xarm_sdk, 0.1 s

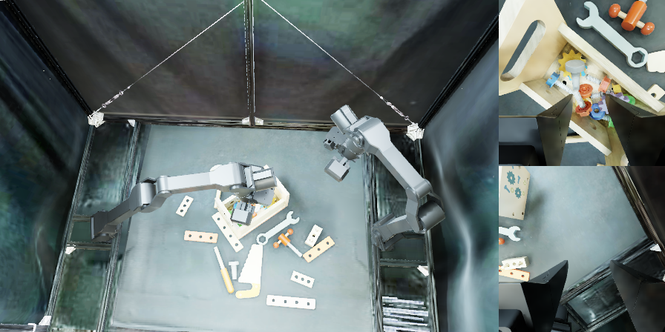R 213 -312 192, 12 8 -99, 80 -59 5, 53. L 99 -30 102, 5 -19 -98, -96 25 -9, 40. Camera -302 -70 1373, 38 4 -92, 4 -100 -3
right.set_servo_cartesian([212.9, -311.6, 192.1, 177.1, -7.8, 54.0])
right.set_gripper_position(520)
left.set_servo_cartesian([98.7, -30.1, 102.1, -174.5, -9.9, -105.2])
left.set_gripper_position(395)

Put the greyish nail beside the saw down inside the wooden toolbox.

right.set_servo_cartesian([213.0, -311.6, 192.2, 177.0, -7.9, 53.9])
right.set_gripper_position(522)
left.set_servo_cartesian([30.3, -59.3, 135.2, -163.4, -13.2, -127.2])
left.set_gripper_position(398)
